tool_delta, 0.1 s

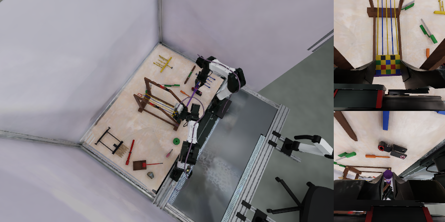R 254 1188 558, -18 95 -25, 88 4 -47, 24. L 77 1183 329, -73 52 45, 50 -4 86, 72. Camera 1298, 1 96 28, 100 -1 0

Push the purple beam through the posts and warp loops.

R500500501494500502476 L500500500500500500459
